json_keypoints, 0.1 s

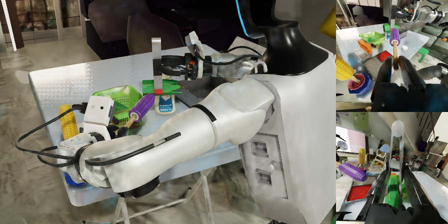R 361 -83 194, 72 70 0, 68 -70 20, 34. L 270 141 142, 32 -90 -29, -93 -35 7, 9. Camera -261 594 571, 58 -66 -48, -75 -66 0
{"right": {"points": [274.9, -167.0, 193.0, 342.5, -64.4, 188.2, 379.3, -102.3, 198.9]}, "left": {"points": [231.1, 249.6, 176.3, 256.2, 136.2, 142.7, 283.1, 146.4, 140.8]}}

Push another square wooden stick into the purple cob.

{"right": {"points": [292.9, -142.1, 193.0, 382.4, -61.5, 190.5, 394.3, -77.2, 194.1]}, "left": {"points": [227.9, 253.5, 174.7, 262.8, 143.5, 140.3, 280.5, 152.0, 136.8]}}
